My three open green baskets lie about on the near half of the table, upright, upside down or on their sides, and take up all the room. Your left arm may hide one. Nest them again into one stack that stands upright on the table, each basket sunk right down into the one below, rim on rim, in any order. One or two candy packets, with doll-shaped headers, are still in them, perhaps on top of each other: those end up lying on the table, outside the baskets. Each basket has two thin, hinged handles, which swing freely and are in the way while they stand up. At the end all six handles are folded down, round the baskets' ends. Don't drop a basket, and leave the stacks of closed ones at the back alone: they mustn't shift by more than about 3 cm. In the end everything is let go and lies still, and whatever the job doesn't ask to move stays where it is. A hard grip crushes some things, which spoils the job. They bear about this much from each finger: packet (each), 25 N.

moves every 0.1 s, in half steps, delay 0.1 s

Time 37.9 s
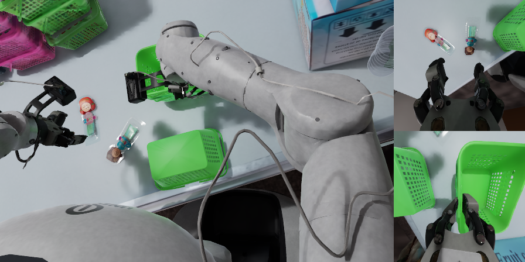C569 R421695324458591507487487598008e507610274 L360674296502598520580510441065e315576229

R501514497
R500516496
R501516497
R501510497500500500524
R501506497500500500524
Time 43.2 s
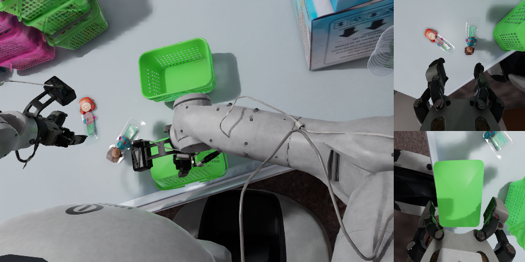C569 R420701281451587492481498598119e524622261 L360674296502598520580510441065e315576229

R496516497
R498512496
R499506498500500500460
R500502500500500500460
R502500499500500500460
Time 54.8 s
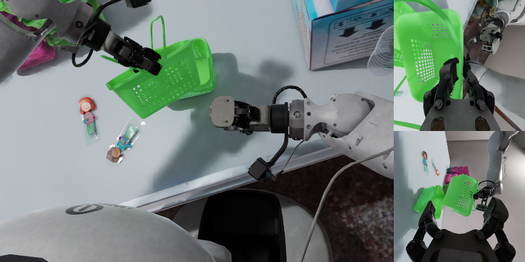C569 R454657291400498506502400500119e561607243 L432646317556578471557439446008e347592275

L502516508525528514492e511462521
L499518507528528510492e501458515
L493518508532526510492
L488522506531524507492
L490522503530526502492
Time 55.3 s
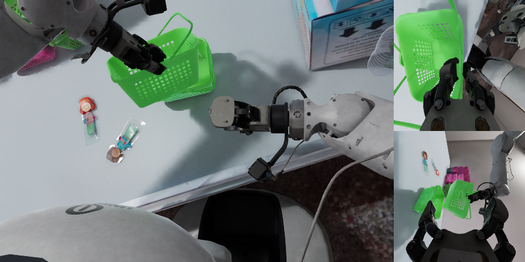C569 R454657291400498506502400500119e561608243 L432651320541589481547461421008e348586278

L487524505531524500492
L486528503532522497492e470492482
L483530502531522495492e467496476
Re500508491 L481532503531522495492
Re500508491 L484532504529518494492
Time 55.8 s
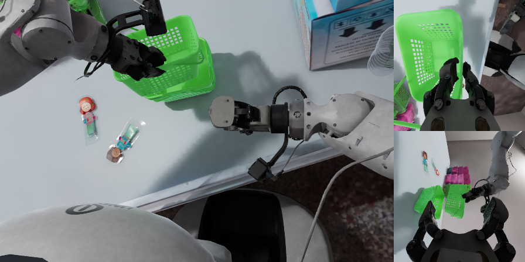C569 R454657291400498506502400500119e561608243 L428657323541591500528488405008e342585274

L484532499524516494492
L487524497517512494492
L492522497513510495492
L495518498512508496492
L495516496510506497492
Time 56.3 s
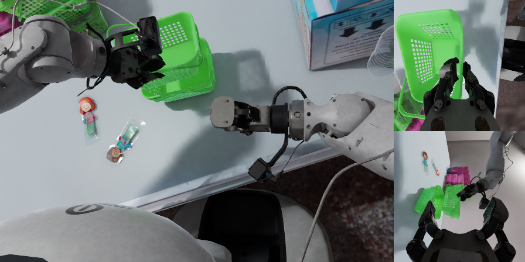C569 R454657291400498506502400500119e561608242 L426664325546588512516505401008e337587268

L494512497508504498492
L496512497506504499492
L496510497506504499492
L496510497507504496492
L496510497505504497492
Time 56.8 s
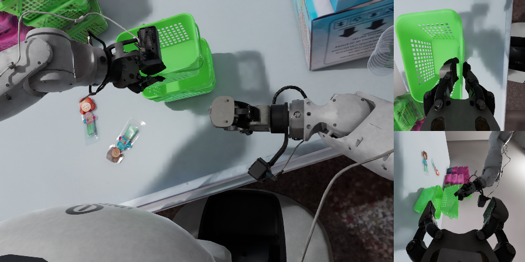C569 R454656291400498506502400500119e561608242 L425667325548586517512512402008e335588266

L496508497
hold
hold
hold
L499524503
L498548505500498500492
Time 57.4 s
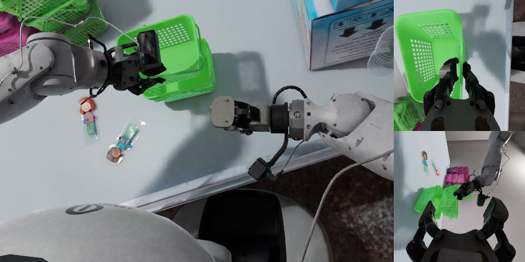C569 R454657291400498506502400500119e561608242 L425668325549585518511514402008e335589265

L500568500
L500570500498498501492
L501550497
L502542499
L503540501
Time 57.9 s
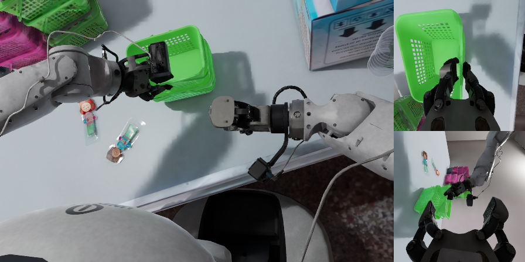C569 R454657291400498506502400500119e561608242 L424682325549586518512513402008e338594266

L501540497
L501524497
L502520499
L503520501
L504520498
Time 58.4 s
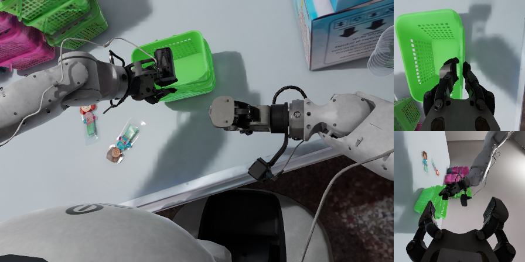C569 R454657291400498506502400500119e561608242 L424689325549586518512513402008e340597266

L504516498e506516495
L503512501e506514495
L503510501
L503510501
L504510500
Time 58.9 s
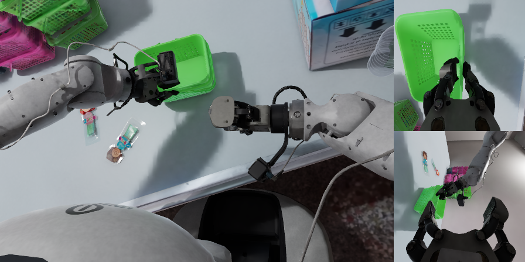C569 R454657291400498506502400500119e561608242 L424693325548586518512513402008e342600266

L504510500
L502506499500500500524
L499506498498500501524
L498506496499500503519
hold
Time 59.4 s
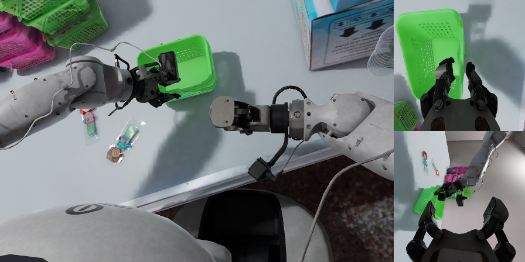C569 R454657291400498506502400500119e561608242 L424694325548586518513513402029e343601266

L504500498
L504500498
hold
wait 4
L494482497
L487462493
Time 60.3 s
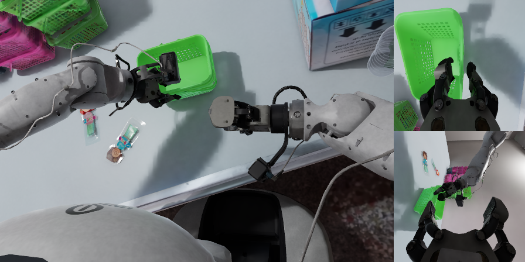C569 R454657291400498506502400500119e561608242 L424694325548586517512513402030e342600265

L472438494502498499540
L464424492502500499540
L449434488502500499540
L442450487502500499540
L446466487500498500540
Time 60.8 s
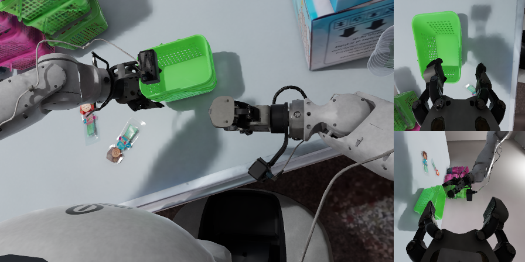C569 R454657291400498506502400500119e561608242 L416681321548586517512513402080e333593261

L450472490500498500532
L452478491502500499517
L453484493502500499506
L462488492
L476492497
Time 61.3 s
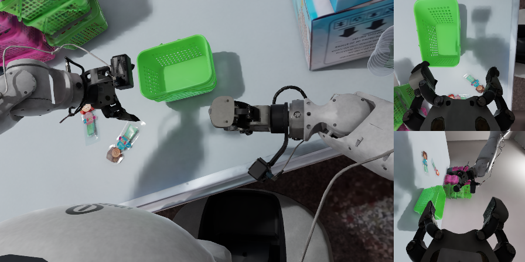C569 R454657291400498506502400500119e561608242 L404676318549586517512513402119e325586253

L481494498
L482494496
L480494497
L483496498
L486496498
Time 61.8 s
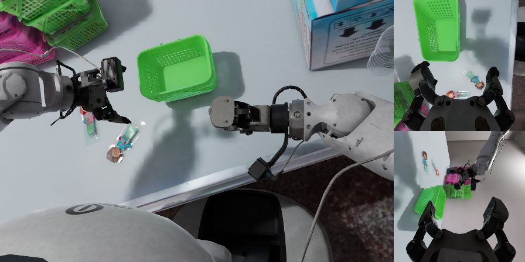C569 R454657291400498506502400500119e561608242 L400675316549586518512513402119e323584251

L486496498
L488496499
L487496500
L488496499
L493498499
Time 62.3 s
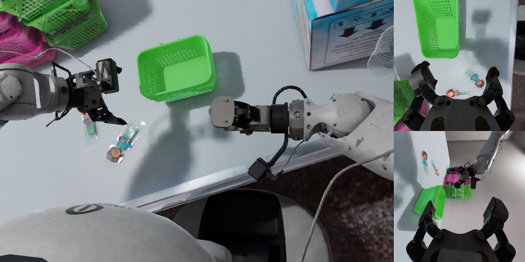C569 R454657291400498506502400500119e561608242 L397674316549586518512513402119e322583249

hold
hold
L497498504
L497498504
hold
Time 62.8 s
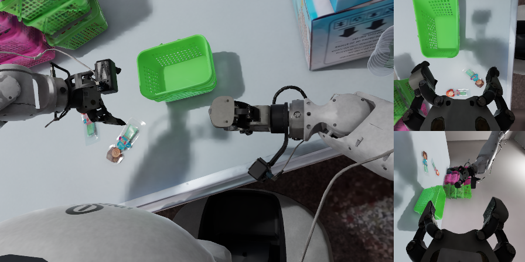C569 R454657291400498506502400500119e561608242 L397674316549586517512513402119e322583249

hold
hold
hold
hold
hold
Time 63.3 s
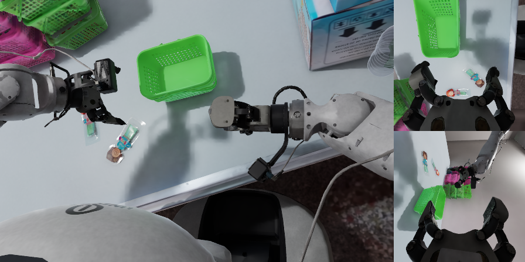C569 R454657291400498506502400500119e561608242 L397674316549586518512513402119e322583249

hold
hold
hold
hold
hold
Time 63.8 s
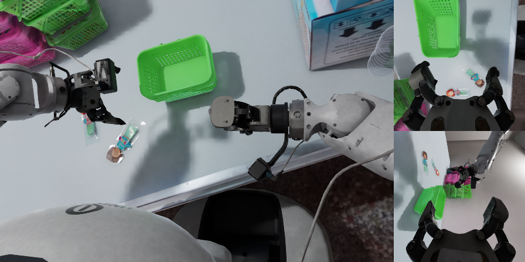C569 R454657291400498506502400500119e561608242 L397674316549586518512513402119e322583249

done
